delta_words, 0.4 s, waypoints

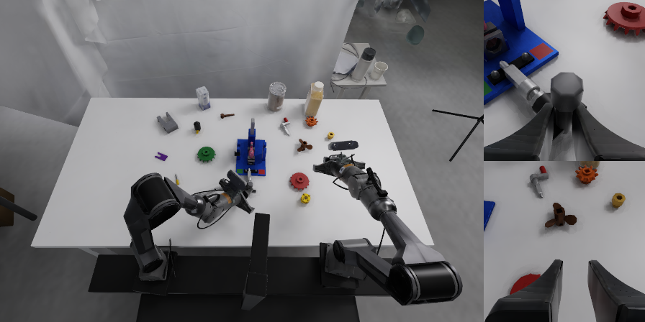R 314 754 471, -6 66 75, 100 0 8, 21. L 37 882 417, 61 55 58, 69 1 -73, 13. Camera 927, 1 85 52, 100 -2 0

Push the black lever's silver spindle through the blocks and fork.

R right 0 tipaway 0 close 1 L right 5 up 3 away 9 tipaway 1 tipright 1 close 13
